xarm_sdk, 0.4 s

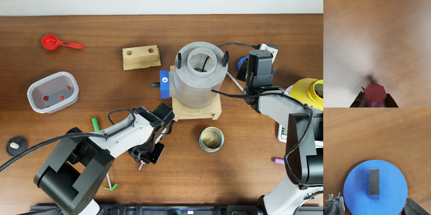R 479 -268 93, 74 -26 -62, -35 -94 -2, 37. L 178 99 23, -19 8 -98, -41 -91 1, 15. Camera 30 33 898, 35 1 -94, 1 -100 -1
right.set_servo_cartesian([479.5, -268.0, 93.2, -178.0, -51.6, -22.0])
right.set_gripper_position(331)
left.set_servo_cartesian([177.9, 98.7, 22.7, 179.7, 11.9, -24.5])
left.set_gripper_position(133)

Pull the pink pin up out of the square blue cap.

right.set_servo_cartesian([479.5, -268.0, 93.1, -178.0, -51.6, -22.0])
right.set_gripper_position(336)
left.set_servo_cartesian([173.0, 102.8, 20.4, 180.2, 13.5, -24.4])
left.set_gripper_position(0)
